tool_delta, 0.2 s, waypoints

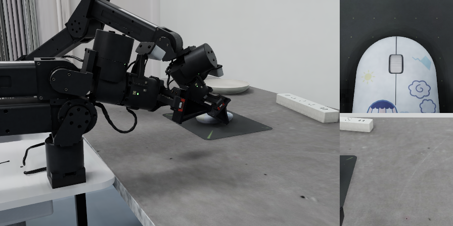R 45 156 628, 89 26 38, 41 -4 -91, 89. L 124 259 899, 56 77 29, 45 1 -89, 89. Camera 273, 0 27 96, 100 0 0

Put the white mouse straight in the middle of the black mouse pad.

L499498481501500500501
